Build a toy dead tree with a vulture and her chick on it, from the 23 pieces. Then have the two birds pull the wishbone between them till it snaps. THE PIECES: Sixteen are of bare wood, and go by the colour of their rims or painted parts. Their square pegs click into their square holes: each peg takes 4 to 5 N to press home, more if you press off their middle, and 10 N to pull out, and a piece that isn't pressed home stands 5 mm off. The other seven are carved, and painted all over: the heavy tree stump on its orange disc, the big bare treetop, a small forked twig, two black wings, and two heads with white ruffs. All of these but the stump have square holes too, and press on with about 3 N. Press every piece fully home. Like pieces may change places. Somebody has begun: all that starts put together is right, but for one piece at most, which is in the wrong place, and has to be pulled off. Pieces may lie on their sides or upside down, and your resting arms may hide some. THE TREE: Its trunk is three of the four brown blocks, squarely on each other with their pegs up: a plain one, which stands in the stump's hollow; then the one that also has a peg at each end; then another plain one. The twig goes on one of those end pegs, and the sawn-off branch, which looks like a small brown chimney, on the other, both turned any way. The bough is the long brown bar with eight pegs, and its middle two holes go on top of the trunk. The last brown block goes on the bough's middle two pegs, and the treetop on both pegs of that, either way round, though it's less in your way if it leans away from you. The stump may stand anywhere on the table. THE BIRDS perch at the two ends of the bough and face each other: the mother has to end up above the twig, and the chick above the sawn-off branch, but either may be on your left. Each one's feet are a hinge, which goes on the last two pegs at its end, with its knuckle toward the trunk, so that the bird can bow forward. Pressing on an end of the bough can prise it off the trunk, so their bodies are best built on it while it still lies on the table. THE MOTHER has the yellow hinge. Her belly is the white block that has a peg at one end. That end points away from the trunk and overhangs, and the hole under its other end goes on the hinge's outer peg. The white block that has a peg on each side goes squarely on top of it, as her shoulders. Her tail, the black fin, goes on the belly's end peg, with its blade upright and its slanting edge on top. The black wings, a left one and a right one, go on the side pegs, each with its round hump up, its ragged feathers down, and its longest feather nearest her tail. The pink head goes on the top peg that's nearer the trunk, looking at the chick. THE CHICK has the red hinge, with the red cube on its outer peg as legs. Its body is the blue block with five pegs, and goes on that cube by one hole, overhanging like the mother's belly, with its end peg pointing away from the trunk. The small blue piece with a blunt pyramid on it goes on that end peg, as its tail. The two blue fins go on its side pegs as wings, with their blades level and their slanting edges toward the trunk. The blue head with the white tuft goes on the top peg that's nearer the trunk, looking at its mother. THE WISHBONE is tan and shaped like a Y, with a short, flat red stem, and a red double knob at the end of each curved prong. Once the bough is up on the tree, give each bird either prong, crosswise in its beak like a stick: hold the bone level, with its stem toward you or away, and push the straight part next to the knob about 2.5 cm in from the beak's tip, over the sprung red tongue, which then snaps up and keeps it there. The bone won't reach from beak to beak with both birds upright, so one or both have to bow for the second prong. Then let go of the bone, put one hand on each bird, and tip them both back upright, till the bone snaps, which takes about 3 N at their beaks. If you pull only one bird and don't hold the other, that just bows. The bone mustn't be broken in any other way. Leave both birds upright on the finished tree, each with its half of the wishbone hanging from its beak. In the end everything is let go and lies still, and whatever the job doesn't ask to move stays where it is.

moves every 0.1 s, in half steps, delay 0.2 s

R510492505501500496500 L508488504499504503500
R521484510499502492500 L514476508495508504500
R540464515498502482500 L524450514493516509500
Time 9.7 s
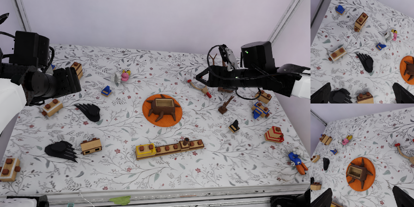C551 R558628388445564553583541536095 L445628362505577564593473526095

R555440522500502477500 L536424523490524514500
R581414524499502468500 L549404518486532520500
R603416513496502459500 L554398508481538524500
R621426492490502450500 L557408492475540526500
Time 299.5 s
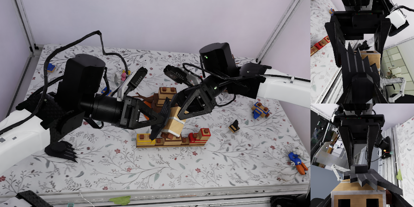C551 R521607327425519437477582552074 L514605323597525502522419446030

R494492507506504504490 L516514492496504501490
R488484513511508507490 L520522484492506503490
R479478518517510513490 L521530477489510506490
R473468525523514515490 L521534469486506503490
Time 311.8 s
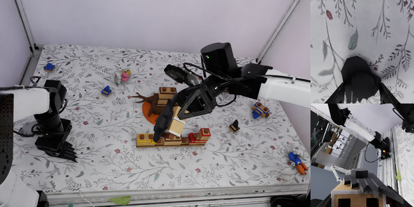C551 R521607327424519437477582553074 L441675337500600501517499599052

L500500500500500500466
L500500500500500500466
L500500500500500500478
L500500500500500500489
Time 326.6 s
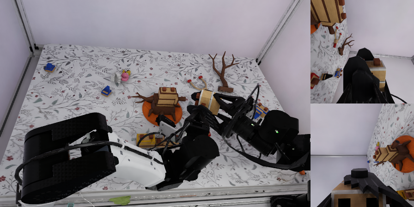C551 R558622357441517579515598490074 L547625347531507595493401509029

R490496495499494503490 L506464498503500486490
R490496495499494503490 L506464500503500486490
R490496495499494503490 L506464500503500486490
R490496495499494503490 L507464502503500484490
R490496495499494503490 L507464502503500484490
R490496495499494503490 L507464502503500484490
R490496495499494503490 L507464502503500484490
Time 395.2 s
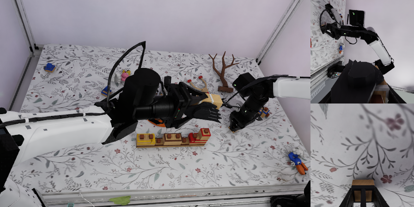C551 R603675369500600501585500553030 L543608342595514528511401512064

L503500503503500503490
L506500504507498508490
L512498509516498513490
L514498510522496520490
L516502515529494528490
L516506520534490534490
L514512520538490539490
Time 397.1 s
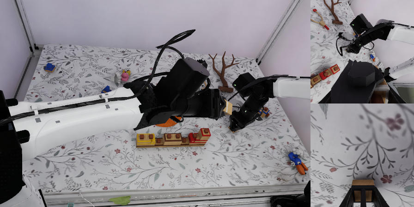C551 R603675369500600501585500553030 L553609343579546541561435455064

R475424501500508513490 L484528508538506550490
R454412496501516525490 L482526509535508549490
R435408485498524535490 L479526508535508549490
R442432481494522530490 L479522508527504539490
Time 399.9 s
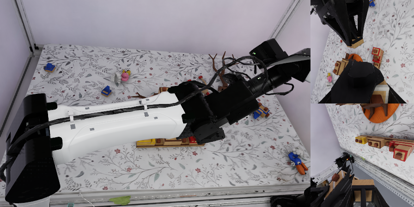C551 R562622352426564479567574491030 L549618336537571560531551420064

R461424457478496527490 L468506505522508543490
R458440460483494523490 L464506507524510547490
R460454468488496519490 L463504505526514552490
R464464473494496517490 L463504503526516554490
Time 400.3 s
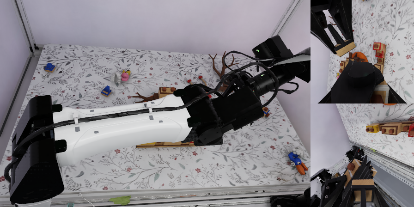C551 R558614347421555473560578481030 L548618335531572562516561422064

R473470478495496515490 L462504501528518558490
R480478480496496512490 L461502504528518558490
R485484482495496510490 L461500504528518560490
R486488480495494510490 L459500504528516560490
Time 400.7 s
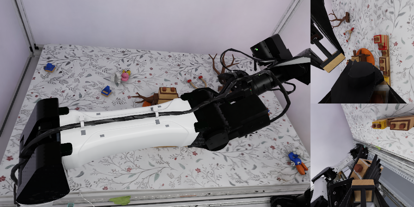C551 R554611345419551472557579479030 L547618333525571566494569428064

R486488480495494510490 L459500504528516560490
R488486479497494510490 L459500504528518560490
R489484481497494510490 L459500504529518562490
R491484480497494510490 L460500506529518562490
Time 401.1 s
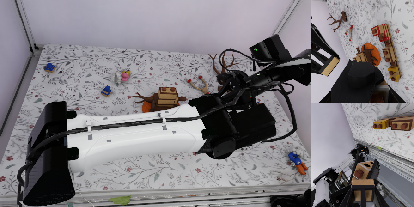C551 R553612345419551472557580479030 L545618332518569570470572437064

R491484482496494508490 L462500506529518562490
R493484481496494508490 L463500505529518562490
R494486483496494508490 L463498505530518564490
R496488489498496507490 L465496504530518564490
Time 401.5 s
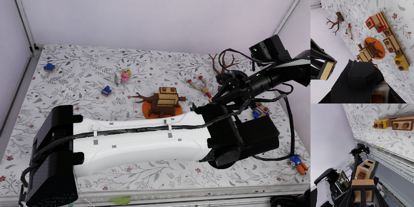C551 R553612345418550471556580479030 L543619331512566574447568449064

R497492492 L468494505527516562490
R499498496 L470490507528514560490
L475484513524508549490
L477484519521504539490
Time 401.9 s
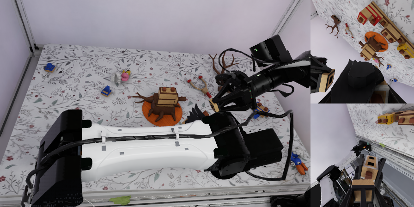C551 R552610342417547469554582479030 L543620329507562578428557461064

L480482522517500530490
L480482522516498526490
L475486520515496522490
L472492517514494520490
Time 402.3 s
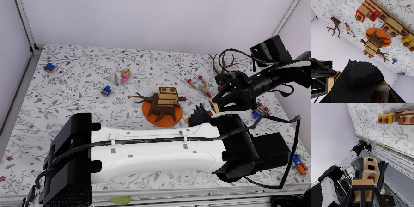C551 R552610342417546469554582479030 L544618329505559581420551468064

L467494514513494519490
L469496514513494519490
L469496515513494517490
L469496515513494517490
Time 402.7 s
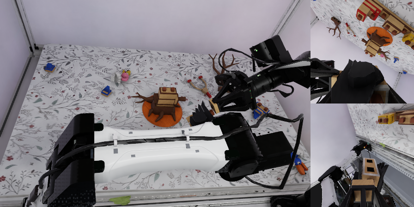C551 R552610342417546469554582479030 L545617330505558581419549469064

L473496514512494515490
L478498510509494514490
L484502508507496508490
L491504505504498505490
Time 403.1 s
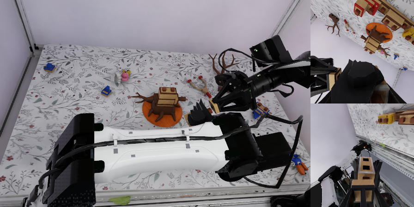C551 R552610342417546469554582479030 L543616331501556583417547470064

L497502503
hold
hold
hold
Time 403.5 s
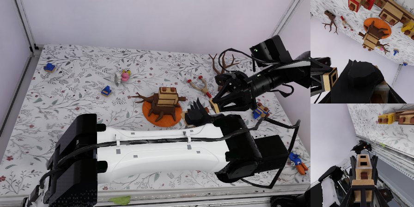C551 R552610342417546469554582479030 L541617331498553584415544470064

R499502503
R499504503497502499490
R497504503
R498506505
R496504506
R494506507498500501490
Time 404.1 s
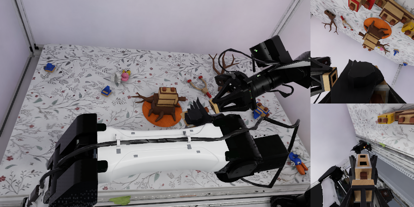C551 R552610342417547469554582479030 L541617332498553585415544470064

R494506507
R493506505
R493508505
R493508505
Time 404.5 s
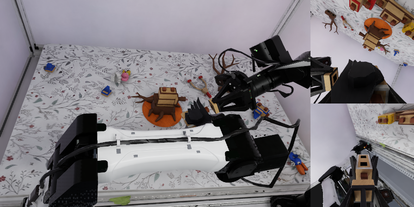C551 R552610342417546469554582479030 L541617332498553585416545470064

R491510503
R491510503
R492510501
R492510501
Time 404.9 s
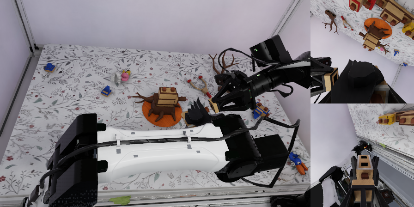C551 R551610343417546469553582479030 L541617332498553585416545470064

R494510502
R494510502
R494510502
R494510502
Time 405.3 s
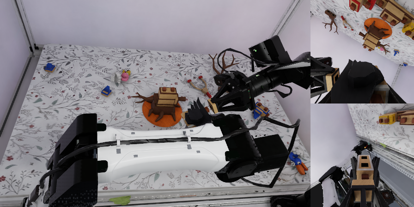C551 R551610343417546469553582479030 L541617332498553585416545470064

R496506501
R498502501
hold
R497498499
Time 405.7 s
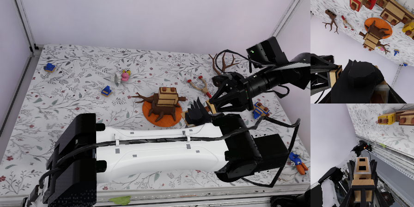C551 R550611343417546468554581478030 L541616332499553585416545470064

hold
hold
R500500500
R500502500
R497502499
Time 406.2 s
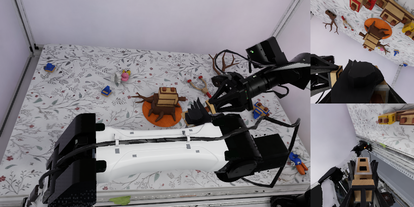C551 R550611343417546468554581478030 L541617331499554584416545470064

R495504498
R495502498
hold
hold
hold
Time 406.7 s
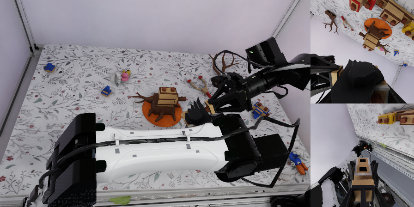C551 R550611343417546468553581478030 L541617331499554584416545470064

R490510495500502500490 L506494500503500497490
R481518490499502498490 L512488498504500492490
R477524485497500497490 L524474502508500482490
R475524479498496494490 L541456506516500469490
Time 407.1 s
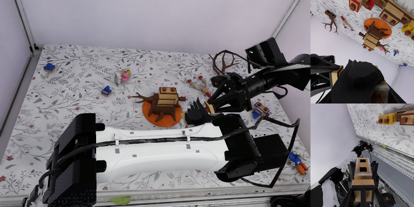C551 R549612343417545468553581477030 L541617331498554584415544470064

R477524477501490491490 L555440510521500458490
R474528471506484487490 L564428513524498451490
R476528468505492490490 L562428513524498451490
R481528466502500495490 L565428515526498448490
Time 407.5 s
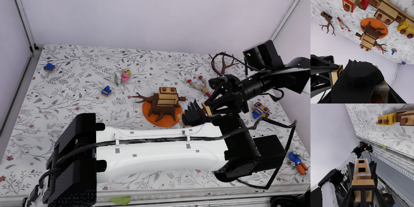C551 R548614343417546469554581476030 L539618331496555583414540469064

R486530469494502500490 L569426513526500448490
R488528473482502504490 L571424514527498445490
R483524476482490498490 L569422515528498447490
R482524479485478493490 L568422518528498447490
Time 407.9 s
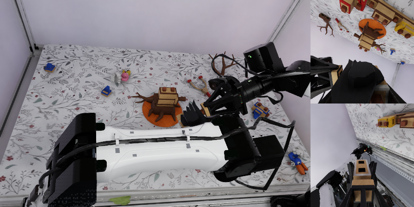C551 R547614342416546472552582476030 L538618331495557582413539469064

R485522476492482490490 L570422517529498445490
R488520473499488492490 L572422516529498445490
R497512475504494494490 L566436512525500452490
R501506480504496494490 L557448511522500460490
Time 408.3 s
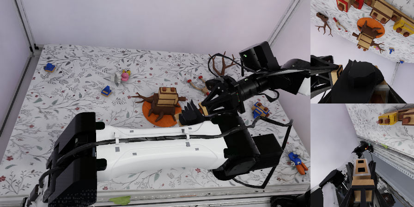C551 R546615343416544468553581474030 L537619331494557582413537468064

R503502486503496497490 L548458510517500466490
R503500486 L546462509517500470490
R509494490503498497490 L541468506514500474490
R512490493505498496490 L536472506513500476490
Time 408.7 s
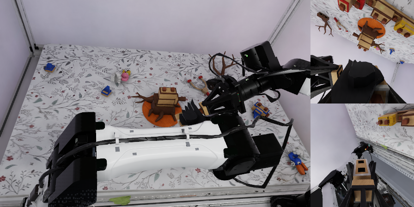C551 R546615343416545469553581474030 L537618331494557582413538468064

R515488494505498496490 L532476505512500481490
R518484498508500497490 L527482505511500483490
R520478501508500497490 L523486504509500488490
R515476501508500499490 L521486505509500488490
R513476500506498504490 L520486503509500488490
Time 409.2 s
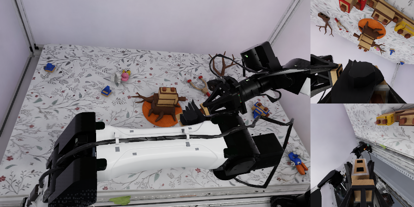C551 R547615342417546469554580474030 L538619331495557582414539468064

R510476503503496509490 L518486504509500490490
R506476500505498509490 L518486504509500490490
R503478497506498504490 L516486503509500490490
R503478497506498504490 L514486503508500493490
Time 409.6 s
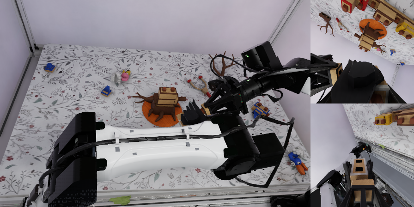C551 R548615342417547468555580474030 L539618331496557582414540468064

R503478497506498504490 L514486503508500493490
R503478497506498504490 L514486503508500493490
R503478497506498504490 L514488503508500493490
R503478497506498504490 L514488503508500493490
R501482496506498504490 L511490502506500493490
R501486496 L511494500504500494490
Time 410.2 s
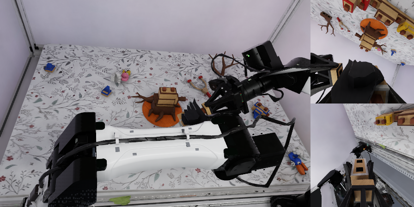C551 R548614343417546469554580475030 L539618332496556583415541468064

R499492498 L508498499
R499494498 L506500500
R497496499 L506502500
R497498497 L504502501
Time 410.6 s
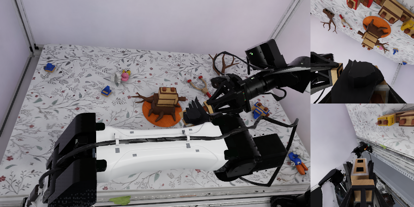C551 R549613343416546470553581476030 L540617332497553585415544470064

R497498497 L504502499
R497498497 L504502499
L504502499
L504502499
L504502499
L504502499
L504502499
L504502499
R504492505 L504502499
R510486511503498503490 L504502499
R517484513 L504502499
R522488513 L502506499
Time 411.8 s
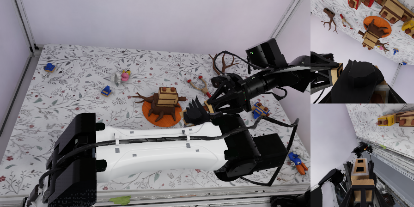C551 R549612343416546470553581477030 L540616332497553585416545470064

R523496511 L497508499
R521500510 L493510498496500508490
R519500510 L490512497495500510490
R511504507 L488512496496500512490
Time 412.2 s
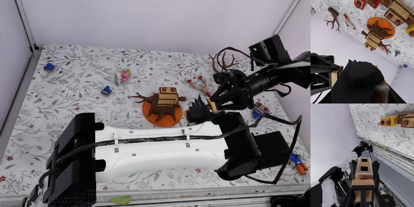C551 R550609343416546470552583481030 L542615332500552585418549470064

R503506503 L486514497496500512490
R503506503 L484514497498500511490
R501508504 L484512497498500511490
R504508505495504498490 L485510499498500511490
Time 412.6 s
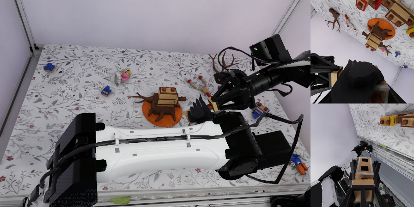C551 R551609343416546470552583481030 L543615332500553585418549470064

R504508505495504498490 L487510498497500510490
R505510507493504498490 L489510500498500507490
R506510511493506498490 L494508500
R507510512493506498490 L496506499
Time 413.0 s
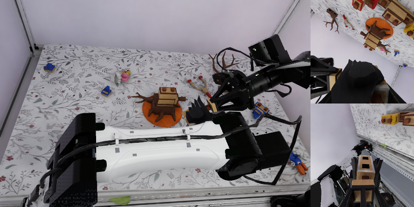C551 R550609342417546468552583482030 L541616332499553585417546470064

R509512512493506498490
R508512510492506496490
R510512509492506496490
R510512509495504498490
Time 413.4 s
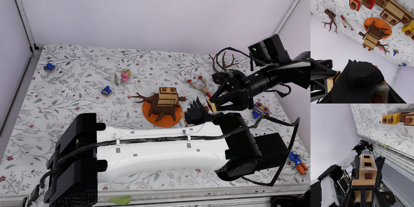C551 R549609342417545469552584482030 L541617332498554584416545469064

R509510507
R504506505
hold
hold
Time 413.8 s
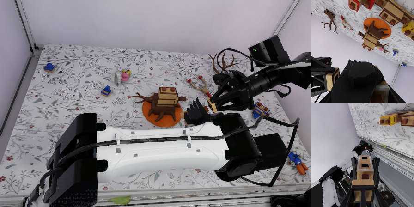C551 R550610343416545469552583479030 L541617332498554584416545469064

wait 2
R498502501499500498490
hold
R497502503
R497504503
R497502503
R496500501
R496500501
R496500501
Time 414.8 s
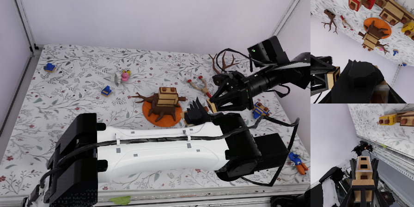C551 R550611343417545469553582479030 L541617332498554584416545469064

R494500500
R494500500
R494498500
R494496500
R493496498
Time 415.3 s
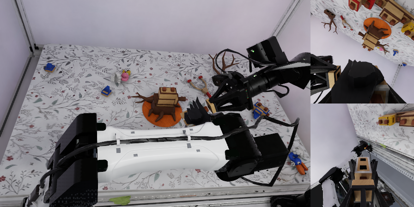C551 R550611343417546469553582478030 L541617332498554584416545469064

R493496498
R493496498
R494496500
R496498501
R497498503
R499498504
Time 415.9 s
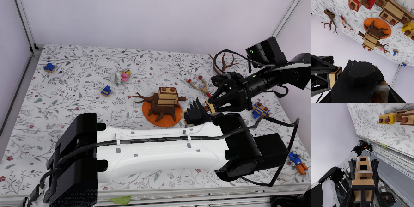C551 R549611343417545468553582478030 L541617332498554584416545469064

R499500503
hold
hold
R498500501
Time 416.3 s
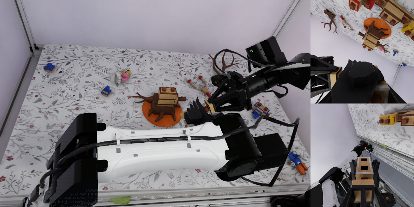C551 R549611343417545469553582478030 L541617332498554584416545469064

R496500499
R495502498
R495502498
hold
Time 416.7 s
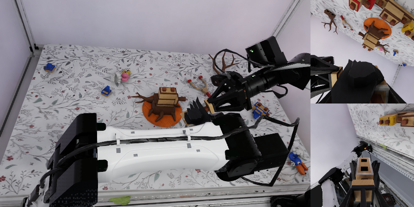C551 R549611343417546469553582479030 L541617332498554584416545469064

hold
hold
hold
R509500501
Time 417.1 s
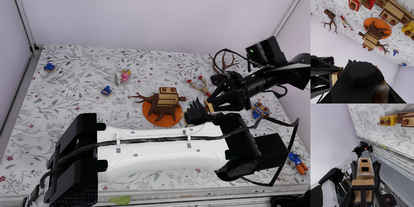C551 R549611343417546469553582478030 L541617332498554584416545469064

R519498499
R523494500
R528492500
R530490500
R527486499
R522484496
R512484493
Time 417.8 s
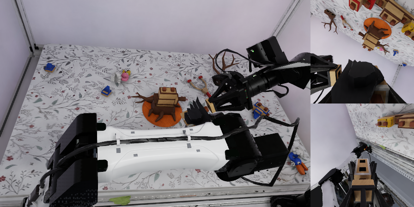C551 R550612344417547470554581478030 L541617332498554584416545469064

R505486492
R503488490
R501490491
R501490491
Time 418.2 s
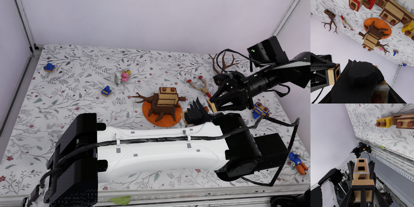C551 R551612344417547470554581478030 L541617332498554584416545469064

R501492491
R501492491
R501492491
R501494491
R504494492
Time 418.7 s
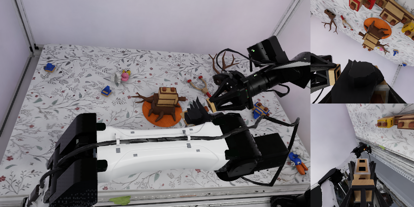C551 R551611344417547470554582479030 L541617332498554584416545469064

R504494492
R504494492
R504494492
R504494492
R504496494
R502498495
R503502497
